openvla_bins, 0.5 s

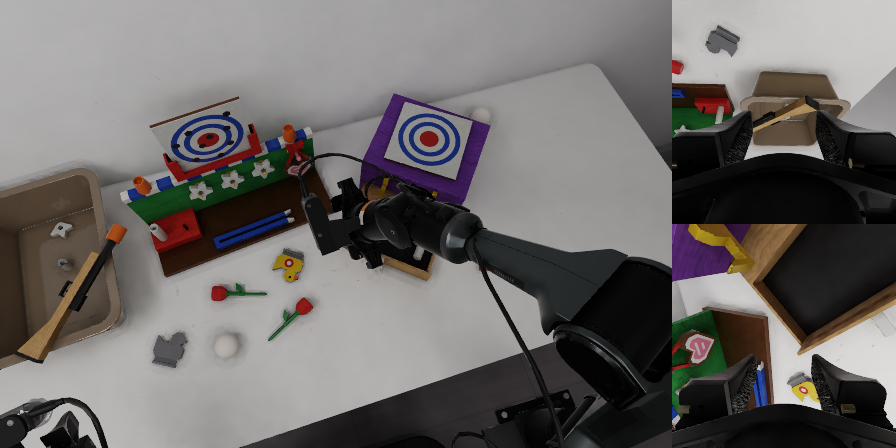R 13 4 740, -34 6 94, 34 94 6, 54. L -343 248 501, -30 -20 93, -89 41 -20, 55. Camera 767, 0 -39 -92

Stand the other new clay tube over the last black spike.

172 139 127 121 159 64 138 128 128 128 128 128 128 143
